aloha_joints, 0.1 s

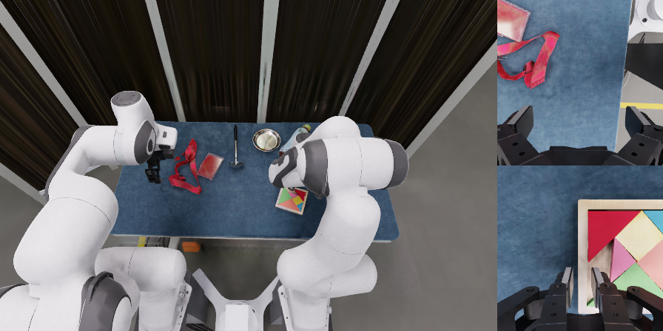R joints -2 12 4 -151 -3 164 68, 422 -235 28, 0 0 -100, -95 31 0, 19. L joints 0 -40 0 -154 0 113 44, 330 253 298, -1 0 -100, -100 -3 1, 85. Camera -169 -37 1127, 53 -1 -85, 1 -100 1
[0.007, -0.701, 0.008, -2.688, 0.000, 1.977, 0.769, 1.00, -0.040, 0.217, 0.066, -2.641, -0.057, 2.855, 1.181, 0.22]

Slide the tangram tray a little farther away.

[0.007, -0.701, 0.008, -2.688, 0.000, 1.977, 0.769, 1.00, -0.037, 0.228, 0.062, -2.639, -0.062, 2.865, 1.185, 0.22]
